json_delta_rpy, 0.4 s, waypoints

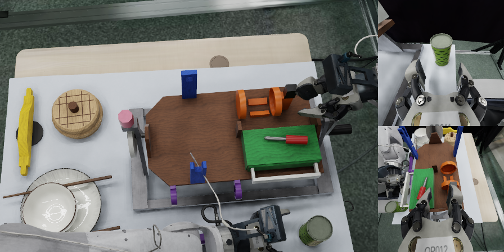R 486 -188 208, 1 88 -48, 100 -4 -5, 38. L 251 -166 59, 10 -96 -25, -99 -11 0, 84. Camera 129 62 1014, 37 -3 -93, -7 -100 0

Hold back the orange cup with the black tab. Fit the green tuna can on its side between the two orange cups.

{"right": {"position": {"x": 24.5, "y": -22.2, "z": 14.7}, "rotation": {"roll": -4.0, "pitch": -2.1, "yaw": -1.4}, "grip": 0.32}, "left": {"position": {"x": -0.7, "y": -0.2, "z": -0.4}, "rotation": {"roll": 0.0, "pitch": 0.0, "yaw": -0.2}, "grip": 0.67}}
